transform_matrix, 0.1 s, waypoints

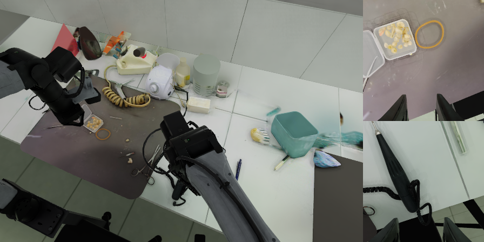R 246 -91 135, 6 -4 -100, -34 -94 1, 41. L 283 307 132, 2 -3 -100, -45 -89 1, 27. Camera 101 -119 720, 45 18 -88, 38 -93 0
right matrix: 0.940 -0.337 0.058 0.246 -0.336 -0.941 -0.035 -0.091 0.066 0.014 -0.998 0.135; gripper: 0.041
left matrix: 0.892 -0.452 0.024 0.283 -0.451 -0.892 -0.028 0.307 0.034 0.014 -0.999 0.132; gripper: 0.027

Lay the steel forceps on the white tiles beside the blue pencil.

right matrix: 0.938 -0.341 0.062 0.238 -0.339 -0.940 -0.038 -0.031 0.071 0.014 -0.997 0.130
left matrix: 0.885 -0.462 0.059 0.286 -0.461 -0.887 -0.033 0.310 0.068 0.002 -0.998 0.143
